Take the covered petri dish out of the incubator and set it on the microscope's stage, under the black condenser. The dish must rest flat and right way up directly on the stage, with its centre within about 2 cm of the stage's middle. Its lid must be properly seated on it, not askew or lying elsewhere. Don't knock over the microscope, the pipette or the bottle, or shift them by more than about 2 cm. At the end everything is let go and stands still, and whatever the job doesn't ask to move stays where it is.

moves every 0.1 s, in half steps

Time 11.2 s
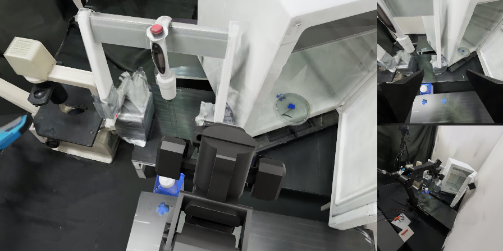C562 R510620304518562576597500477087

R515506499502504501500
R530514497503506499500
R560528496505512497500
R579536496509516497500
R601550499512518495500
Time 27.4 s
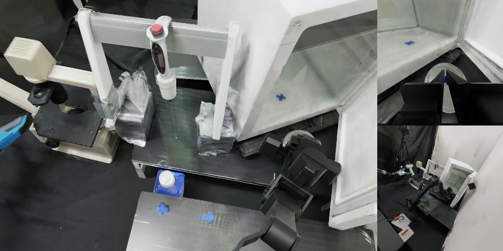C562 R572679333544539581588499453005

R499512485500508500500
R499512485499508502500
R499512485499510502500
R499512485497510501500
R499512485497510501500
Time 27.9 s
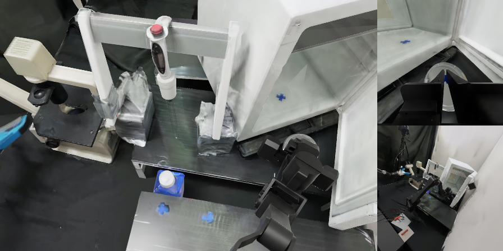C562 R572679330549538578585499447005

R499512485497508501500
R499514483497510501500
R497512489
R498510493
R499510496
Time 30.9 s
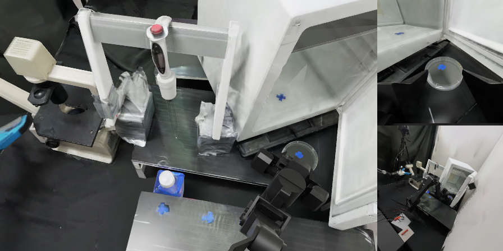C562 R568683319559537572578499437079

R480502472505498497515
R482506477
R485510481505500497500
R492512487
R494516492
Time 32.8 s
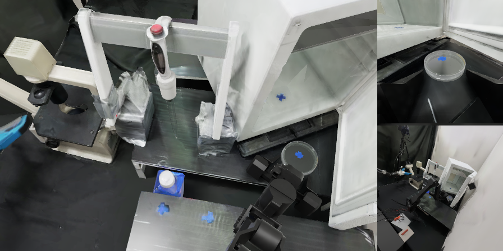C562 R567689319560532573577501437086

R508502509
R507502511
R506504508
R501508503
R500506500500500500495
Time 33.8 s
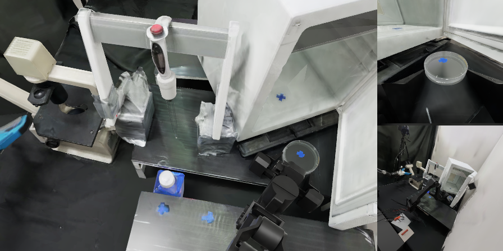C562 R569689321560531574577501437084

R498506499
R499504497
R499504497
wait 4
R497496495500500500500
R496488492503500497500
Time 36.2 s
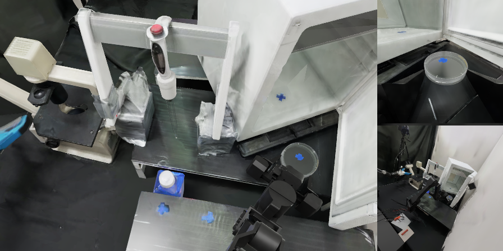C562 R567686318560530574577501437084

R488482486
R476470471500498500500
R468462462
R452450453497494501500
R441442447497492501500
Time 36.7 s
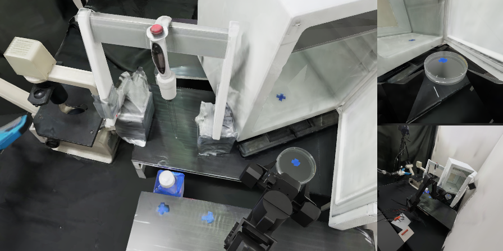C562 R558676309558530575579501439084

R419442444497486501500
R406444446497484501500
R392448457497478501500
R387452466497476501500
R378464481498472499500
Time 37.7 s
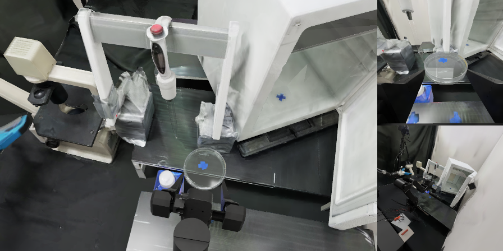C562 R501659302514532594599500485084

R371504521500460500500
R371506521500460500500
R372514518500464500500
R373518516500468500500
R374522514500476500500
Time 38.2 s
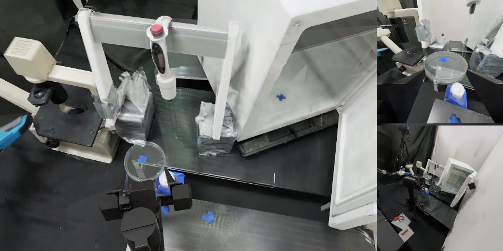C562 R471662306486532594599500514084

R376522514500482500500
R376524519500486500500
R376526525500488500500
R382526540499490502500
R389528550497494501500
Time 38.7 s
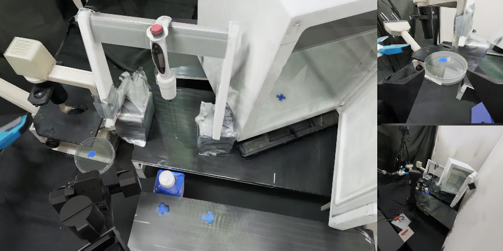C562 R438669314474533591596500528084

R405528572
R417526589500502500500
R439520596502506501500
R453518592502508501500
R468514578502508501500
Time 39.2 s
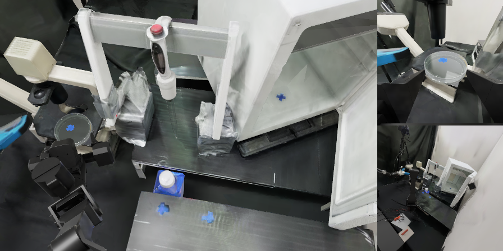C562 R421675333476533591597500526084

R476512568502508501500
R485508548502506501500
R489506534500504500500
R495504515
R498500506
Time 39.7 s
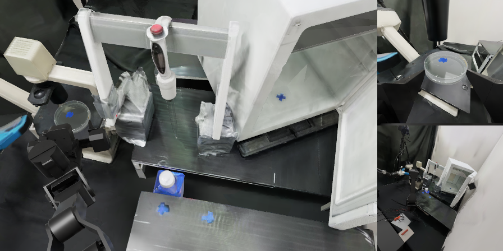C562 R418677344480532593598500521084

hold
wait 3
R493502508500502500500
R488502519
R479506525500504500500
R481512527
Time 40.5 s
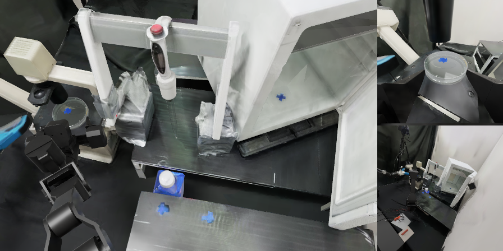C562 R415678348482532593598500519084

R482516524
R485518520
R491520516
R494516513
R498512508
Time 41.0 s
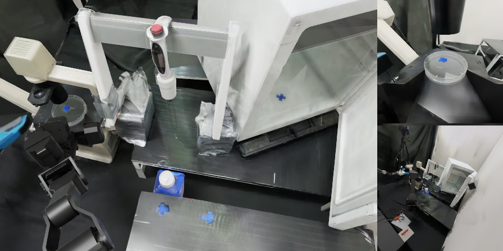C562 R412682352482532593598500519084

R499510504
R499508502
R498506499
R500504500
R502506501
R501506498
R501504498
R501506498
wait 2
R500502500500502500514
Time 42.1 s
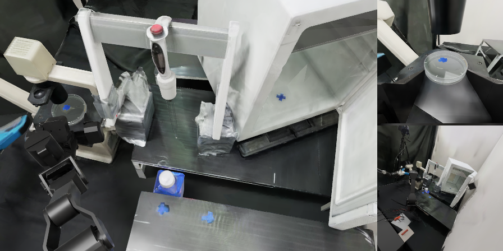C562 R412682353482531593598500519084

hold
hold
hold
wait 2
R501500498494500498500
R499500496489500496500
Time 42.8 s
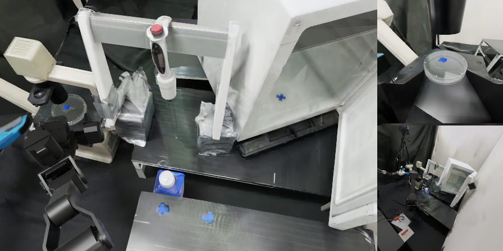C562 R412682353483534593598499518086

R506496483490500499500
R509492471494498500500
R522488452494496498500
R530480440496492499500
R536474434498492499500
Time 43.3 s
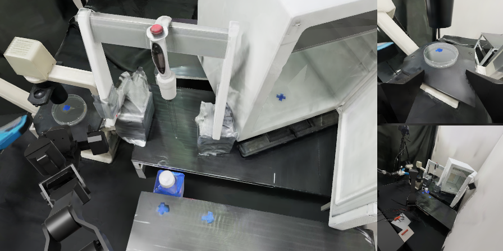C562 R417681342481541589598499521086

R534466433502492501500
R527472448
R521478463
R510484482
R504490495
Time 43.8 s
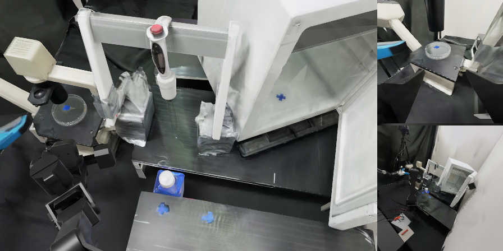C562 R423677332478541589597499524086

R497490501
R499490502
R499490502
R499492502
R499494502
R499496502
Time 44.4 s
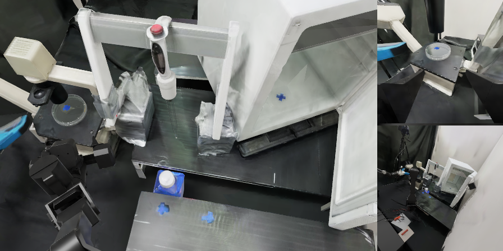C562 R423677332478540589597499524086

R499496502
hold
hold
hold
hold
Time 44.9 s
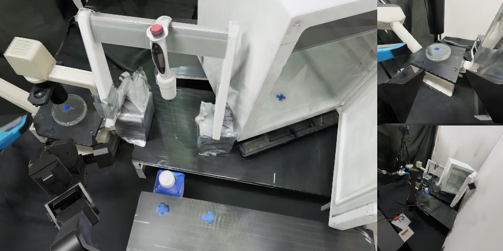C562 R423676332478540589597500524086

hold
hold
hold
hold
hold
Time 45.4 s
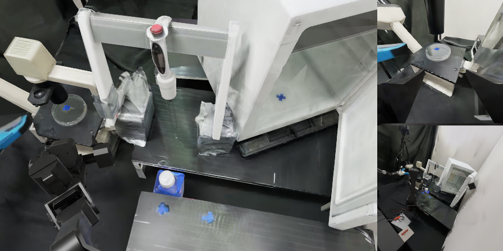C562 R423676332478540589597500524086

hold
hold
hold
hold
hold
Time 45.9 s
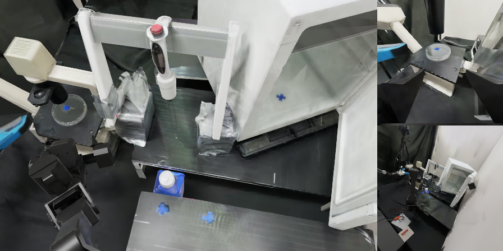C562 R423676332478540589597500524086

done
